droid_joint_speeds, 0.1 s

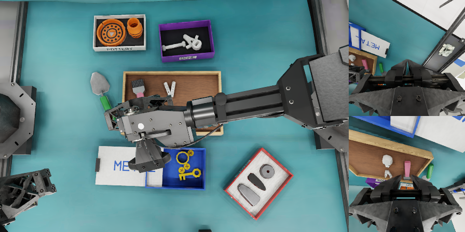R joints 6 42 -26 -23 74 -89, 19 76 66, 37 5 -93, -21 98 -3, 32. L joints -46 -17 36 0 70 21, -179 287 153, 0 -1 -100, -40 91 -1, 0. Camera -128 -3 673, 20 0 -98, -2 -100 0

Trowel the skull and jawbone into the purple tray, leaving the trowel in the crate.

[0.01, 0.01, 0.00, 0.00, 0.00, 0.01, 0.50, 0.00, 0.00, 0.00, 0.00, 0.00, 0.00, 1.00]
